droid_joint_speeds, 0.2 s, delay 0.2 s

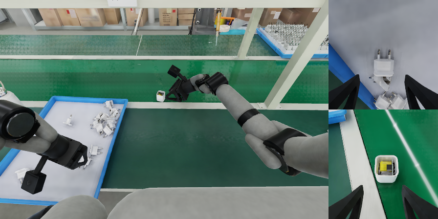R joints -23 8 -22 -81 -10 29 -56, 632 35 48, 26 74 -62, 94 -35 -1, 50. L joints 53 79 76 -142 -91 -85 5, 304 333 74, 17 -8 -98, 36 93 -1, 58. Torso joints 570. Base. Camera 64 59 539, 69 0 -72, -1 -100 -1

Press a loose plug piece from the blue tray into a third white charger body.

[0.00, 0.00, 0.02, 0.00, 0.00, -0.01, 0.00, 0.43, 0.00, 0.00, 0.00, 0.00, 0.00, 0.00, 0.00, 0.35, 0.000, 0.000, 0.000, 0.00]
